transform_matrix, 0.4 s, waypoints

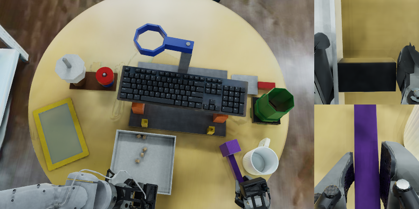R 284 -245 59, 75 34 -57, 41 -91 0, 22. L 180 66 69, 3 -58 -82, -100 -4 -1, 53. Camera 221 22 918, 31 5 -95, 16 -99 0
right matrix: 0.521 0.413 0.747 0.284 0.240 -0.911 0.336 -0.245 0.819 0.005 -0.574 0.059; gripper: 0.022
left matrix: 0.029 -0.999 0.030 0.180 -0.815 -0.041 -0.578 0.066 0.578 -0.008 -0.816 0.069; gripper: 0.053

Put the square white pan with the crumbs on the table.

right matrix: 0.520 0.412 0.748 0.284 0.239 -0.911 0.336 -0.245 0.820 0.004 -0.572 0.059; gripper: 0.000
left matrix: 0.030 -0.999 0.030 0.172 -0.815 -0.042 -0.578 0.077 0.579 -0.007 -0.815 0.052; gripper: 0.011
